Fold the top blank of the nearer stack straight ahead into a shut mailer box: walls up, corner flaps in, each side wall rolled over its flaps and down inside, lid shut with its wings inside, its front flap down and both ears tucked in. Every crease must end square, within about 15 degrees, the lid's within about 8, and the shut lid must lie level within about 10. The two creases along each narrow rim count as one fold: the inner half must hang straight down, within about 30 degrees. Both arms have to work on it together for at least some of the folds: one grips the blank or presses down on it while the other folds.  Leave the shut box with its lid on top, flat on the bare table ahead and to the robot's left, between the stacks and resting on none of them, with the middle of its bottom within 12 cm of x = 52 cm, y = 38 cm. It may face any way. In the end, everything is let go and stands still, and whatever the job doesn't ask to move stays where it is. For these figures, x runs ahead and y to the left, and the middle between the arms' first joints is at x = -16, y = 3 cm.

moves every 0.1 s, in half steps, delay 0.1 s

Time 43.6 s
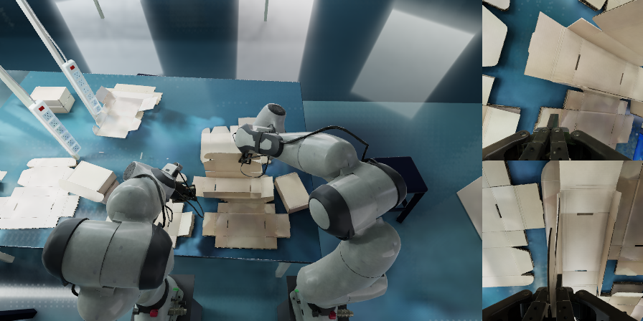C555 R502743416466594502498502400003e565629314 L453762377551584515581446522000e441624282

R486508515 L515534499526512483500
R489510512 L515536499526512485500
R490510510 L515536499526512485500
R490510508 L516538501524512485500
R492508508 L514538503524512485500
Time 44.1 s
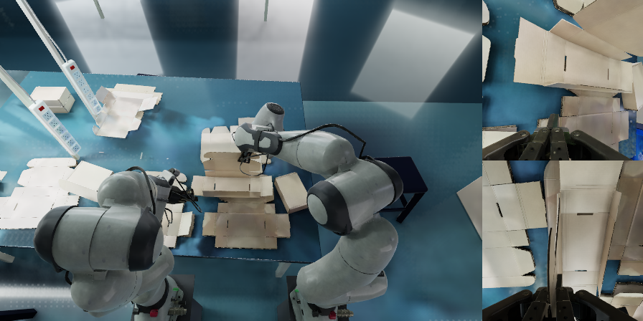C555 R501745417466594501498501400003e565630317 L453766378561576525577437504000e435623290

R492508508 L513540507524512483500
R492508508 L512538511527512481500
R492506508 L518534520518508482500
R492504508 L523530526512504484500
R492502508 L527526528505500487500
